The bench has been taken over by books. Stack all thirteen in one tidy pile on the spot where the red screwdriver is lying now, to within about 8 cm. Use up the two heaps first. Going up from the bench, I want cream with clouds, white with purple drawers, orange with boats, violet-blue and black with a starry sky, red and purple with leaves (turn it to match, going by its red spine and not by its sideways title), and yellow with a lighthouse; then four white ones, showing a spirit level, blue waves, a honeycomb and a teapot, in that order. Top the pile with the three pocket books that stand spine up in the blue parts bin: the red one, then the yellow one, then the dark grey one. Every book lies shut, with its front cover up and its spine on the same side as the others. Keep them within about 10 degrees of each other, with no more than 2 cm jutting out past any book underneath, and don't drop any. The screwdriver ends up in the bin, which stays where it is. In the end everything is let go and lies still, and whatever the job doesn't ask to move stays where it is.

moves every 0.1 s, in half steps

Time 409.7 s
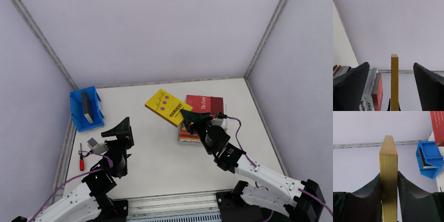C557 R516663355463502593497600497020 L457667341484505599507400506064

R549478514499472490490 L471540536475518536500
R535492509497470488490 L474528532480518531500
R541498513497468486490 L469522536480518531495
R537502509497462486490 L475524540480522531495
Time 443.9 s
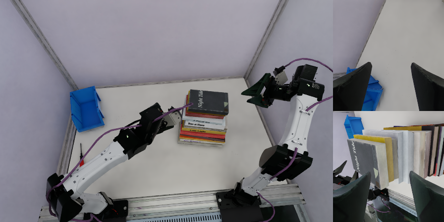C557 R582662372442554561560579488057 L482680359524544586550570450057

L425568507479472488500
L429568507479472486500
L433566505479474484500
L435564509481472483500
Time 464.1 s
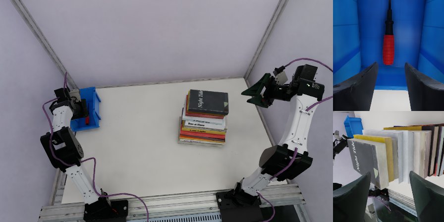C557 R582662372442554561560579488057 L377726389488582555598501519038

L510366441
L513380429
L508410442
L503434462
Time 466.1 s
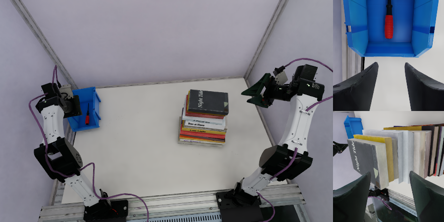C557 R582662372442554561560579488057 L378708379489582556598501518038

L500504500
L500504502
L500504500
L498504500
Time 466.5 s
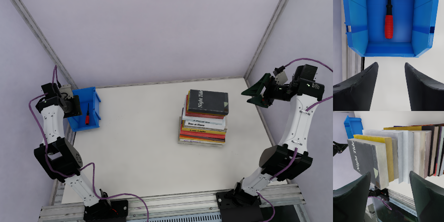C557 R582662372442554561560579488057 L378708379489582556598501518038

L498504500
L498504500
L500504500
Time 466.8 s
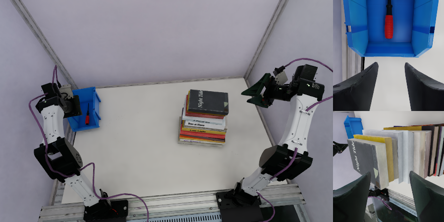C557 R582662372442554561560579488057 L378708379489582556598501518038

L500504500
L500504500
L500504500
L500504500
L500504500
L500504500
done
